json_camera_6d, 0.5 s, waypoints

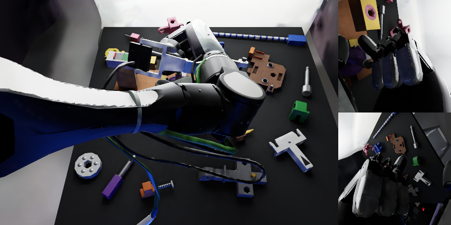R 358 -109 401, 3 56 82, 85 42 -32, 61, tips 39 115 69, 42 29 76, 23 74 4, 38 72 -9, 49 71 -26. L -10 -67 551, -34 45 83, 22 -82 53, 16, tips 34 -93 72, 34 -50 74, 17 -76 7, 31 -76 -4, 42 -80 -24. Camera 463, -3 -56 -83
{"right": {"position": [0.358, -0.109, 0.401], "rotation": [0.528, -0.710, 0.467, 0.849, 0.421, -0.319], "gripper": 0.061, "thumb": [0.039, 0.115, 0.069], "index": [0.042, 0.029, 0.076], "middle": [0.023, 0.074, 0.004], "ring": [0.038, 0.072, -0.009], "little": [0.049, 0.071, -0.026]}, "left": {"position": [-0.010, -0.067, 0.551], "rotation": [-0.916, -0.360, -0.177, 0.219, -0.817, 0.534], "gripper": 0.016, "thumb": [0.034, -0.093, 0.072], "index": [0.034, -0.050, 0.074], "middle": [0.017, -0.076, 0.007], "ring": [0.031, -0.076, -0.004], "little": [0.042, -0.080, -0.024]}}

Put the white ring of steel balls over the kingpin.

{"right": {"position": [0.358, -0.109, 0.401], "rotation": [0.529, -0.710, 0.465, 0.848, 0.422, -0.320], "gripper": 0.066, "thumb": [0.039, 0.115, 0.069], "index": [0.042, 0.029, 0.076], "middle": [0.023, 0.074, 0.005], "ring": [0.038, 0.072, -0.009], "little": [0.049, 0.071, -0.026]}, "left": {"position": [-0.015, -0.086, 0.521], "rotation": [-0.917, -0.355, -0.179, 0.213, -0.819, 0.533], "gripper": 0.022, "thumb": [0.034, -0.093, 0.072], "index": [0.034, -0.051, 0.074], "middle": [0.017, -0.076, 0.007], "ring": [0.031, -0.076, -0.004], "little": [0.042, -0.080, -0.024]}}
